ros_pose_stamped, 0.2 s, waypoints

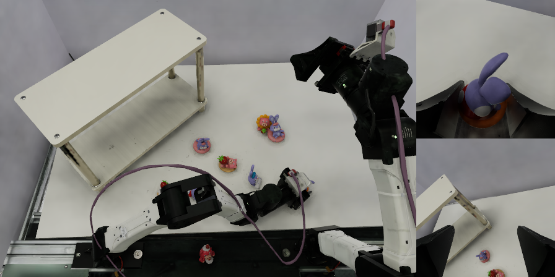R 325 -224 457, 96 26 -12, 18 -87 -46, 83. L 207 -299 28, 49 -87 -8, -87 -49 0, 53. Camera -165 9 952, 51 0 -86, -1 -100 0
right_pose: {position: {x: 0.3250, y: -0.2242, z: 0.4574}, orientation: {x: -0.743, y: 0.081, z: -0.620, w: 0.240}}
right_gripper: {position: 0.0832}
left_pose: {position: {x: 0.2072, y: -0.2992, z: 0.0280}, orientation: {x: 0.635, y: -0.371, z: 0.585, w: 0.341}}
left_gripper: {position: 0.0533}

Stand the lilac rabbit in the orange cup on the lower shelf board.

right_pose: {position: {x: 0.3250, y: -0.2242, z: 0.4575}, orientation: {x: -0.743, y: 0.081, z: -0.620, w: 0.240}}
left_pose: {position: {x: 0.2060, y: -0.2977, z: 0.0477}, orientation: {x: 0.635, y: -0.371, z: 0.585, w: 0.341}}
left_gripper: {position: 0.0126}
